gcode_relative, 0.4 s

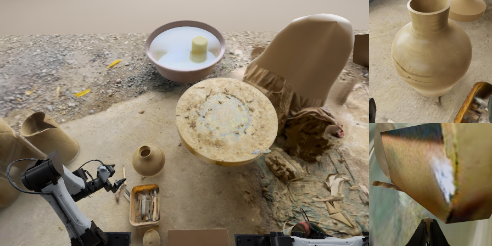R 5 -539 -268, 0 8 -100, -100 9 0, 5. L 310 343 -127, 62 -62 -49, -71 -71 0, 98. Camera 28 -9 892, 50 1 -87, 2 -100 0

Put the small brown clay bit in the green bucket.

T1 G91 G1 X-0.4 Y-1.7 Z0.1 A-0.2 B0.2 C0.1 S18.6
